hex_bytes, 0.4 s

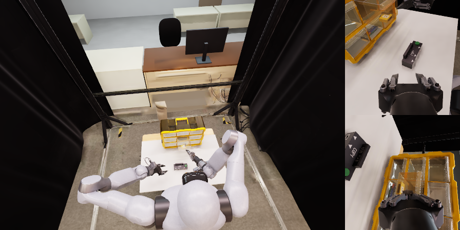R 89 1213 572, -54 34 77, -20 -94 28, 0. L -97 1290 436, 57 75 33, 51 0 -86, 50. Camera 1383, -2 78 63, 100 3 0

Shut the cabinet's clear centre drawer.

75486591B800800800FFF800800800800800800711
